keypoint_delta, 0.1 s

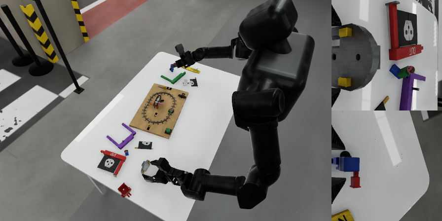R 68 1017 1282, -40 70 59, 83 0 56, 37. L -104 1066 452, -76 50 41, 47 0 88, 76. Camera 1082, 0 78 63, 100 0 0

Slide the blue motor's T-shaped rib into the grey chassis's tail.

R498504504503500502496500497 L500500500481500464519500536
